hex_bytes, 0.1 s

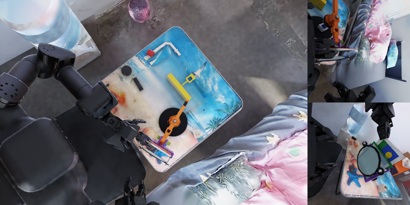R -87 1348 -189, -6 49 87, 72 62 -31, 59. L -25 1243 -16, 73 53 -43, -54 6 -84, 8. Camera 1497, 0 99 12, 100 0 0

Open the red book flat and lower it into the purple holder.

8008008008008008006D67E58098148067F8800FFF
